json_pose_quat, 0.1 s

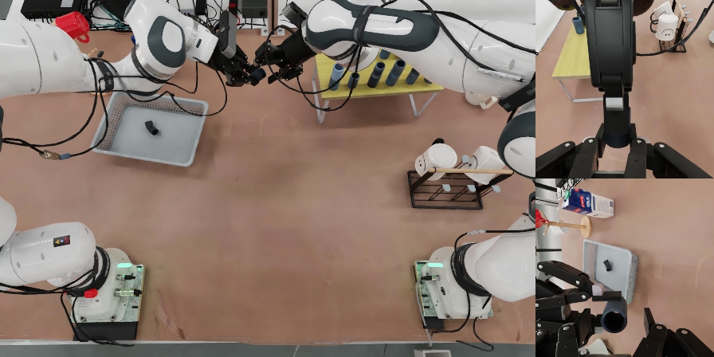R 512 46 307, -2 71 -70, 1 -70 -71, 65. L 513 70 295, 1 -71 -70, -100 -2 0, 30. Camera -91 18 1046, 36 1 -93, 0 -100 -1
{"right": {"position": [0.512, 0.046, 0.307], "rotation": [0.385, -0.923, -0.009, 0.005], "gripper": 0.065}, "left": {"position": [0.513, 0.070, 0.295], "rotation": [0.269, 0.658, -0.647, 0.275], "gripper": 0.030}}

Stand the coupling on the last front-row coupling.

{"right": {"rotation": [0.384, -0.923, -0.009, 0.005]}, "left": {"position": [0.512, 0.071, 0.293], "rotation": [0.267, 0.661, -0.646, 0.273], "gripper": 0.000}}
